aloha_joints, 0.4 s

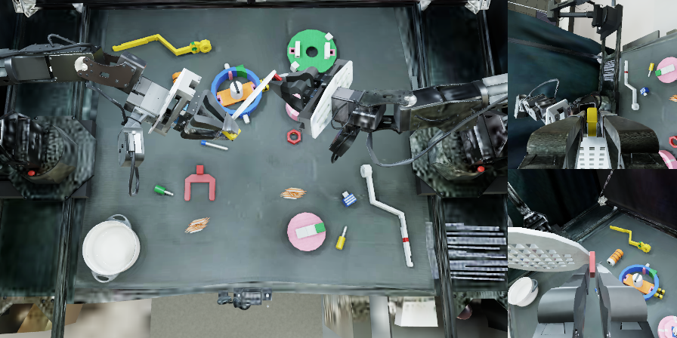R joints 8 -21 30 -62 35 -87, 47 -41 331, 38 83 -41, 80 -52 -31, 5. L joints 3 -20 21 -48 34 129, -53 34 376, -37 -84 -39, -7 44 -90, 11. Camera -264 -1 990, 24 0 -97, -1 -100 0
[0.060, -0.348, 0.363, -0.833, 0.593, 2.256, 0.17, 0.144, -0.358, 0.521, -1.087, 0.609, -1.526, 0.07]

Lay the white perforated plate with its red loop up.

[0.077, -0.370, 0.373, -0.836, 0.614, 2.260, 0.29, 0.144, -0.358, 0.517, -1.087, 0.611, -1.522, 0.00]
